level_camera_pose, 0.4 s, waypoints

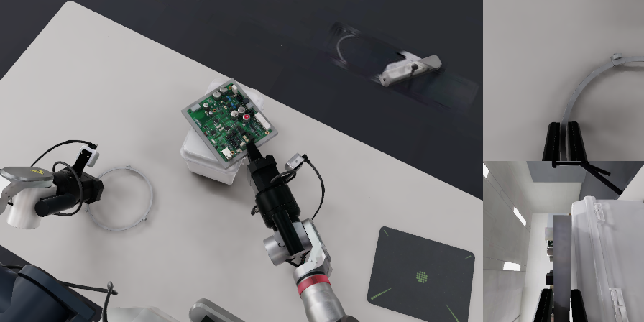R 21 940 377, -40 1 92, 0 100 -1, 15. L -402 1070 335, 20 89 41, 91 0 -42, 5. Camera 1102, 0 94 35, 100 0 0
R505735344460501592500600499015 L400768334520589541591500458005

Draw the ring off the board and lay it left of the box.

R505734345460500592500600500000 L400768334520589541591499458000
